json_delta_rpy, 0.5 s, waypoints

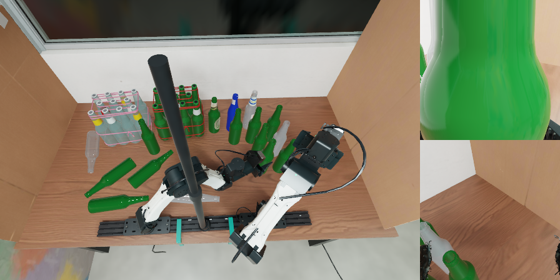R 168 -410 405, 67 -64 -38, -69 -72 0, 91. L 250 -291 151, 44 -90 -2, -90 -44 0, 65. Camera -200 -23 1008, 55 -1 -84, -4 -100 -1

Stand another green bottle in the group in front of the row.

{"right": {"position": {"x": 0.2, "y": 0.1, "z": 0.0}, "rotation": {"roll": 0.0, "pitch": 0.0, "yaw": 0.1}, "grip": 0.98}, "left": {"position": {"x": 0.2, "y": -3.5, "z": -30.6}, "rotation": {"roll": -0.9, "pitch": -0.3, "yaw": 0.0}, "grip": 0.26}}
